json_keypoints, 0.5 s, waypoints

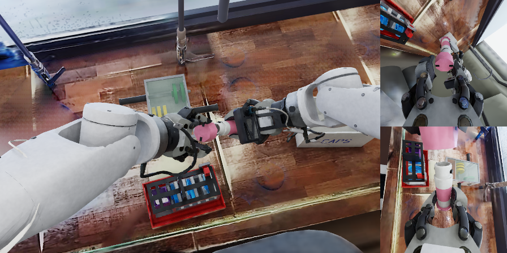R 451 -115 193, 17 76 -63, 97 0 26, 33. L 426 -41 268, 20 -66 -73, 78 -34 52, 41. Camera 188 38 898, 37 -8 -92, -21 -98 0
{"right": {"points": [430.1, -206.4, 268.6, 425.6, -115.3, 186.3, 476.4, -115.5, 200.1]}, "left": {"points": [401.7, 37.5, 354.9, 449.8, -51.7, 283.6, 402.0, -30.7, 251.5]}}

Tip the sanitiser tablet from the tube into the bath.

{"right": {"points": [418.6, -270.0, 266.8, 450.5, -191.1, 181.6, 469.2, -193.9, 188.3]}, "left": {"points": [399.2, 50.8, 368.9, 431.9, -31.3, 287.2, 416.4, -24.6, 276.6]}}
